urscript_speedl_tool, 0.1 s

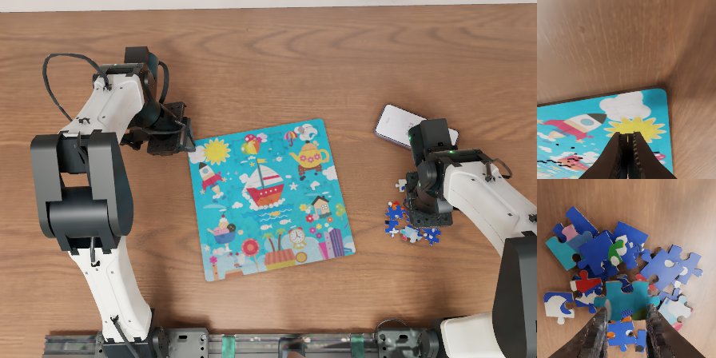R 285 843 227, 16 99 3, 4 2 -100, 25. L -176 844 365, 35 93 -4, 7 1 100, 0. Camera 890, -1 95 33, 100 2 0

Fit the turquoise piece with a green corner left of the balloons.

speedl(in_tool([-0.069, -0.043, -0.025, 0.11, -0.01, -0.77]), a=5) # right
rq_move(200) # right
speedl(in_tool([0.000, 0.000, 0.000, 0.00, 0.00, 0.00]), a=5) # left
rq_move(255) # left
